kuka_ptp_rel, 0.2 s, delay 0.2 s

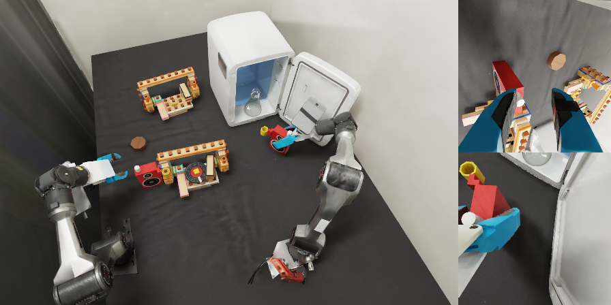R joints -41 104 -78 46 66 44, 433 -295 89, 41 50 -76, 77 -64 0, 81. L joints 97 52 -52 -20 67 52, 261 311 190, 55 -10 -83, 79 38 48, 45. Camera -191 -45 1030, 51 -3 -86, -3 -100 1

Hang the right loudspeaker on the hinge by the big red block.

R: PTP_REL {A1 0.01, A2 0.18, A3 -0.13, A4 -0.02, A5 0.11, A6 0.18}
R: GRIP(60.4)
L: GRIP(46.0)
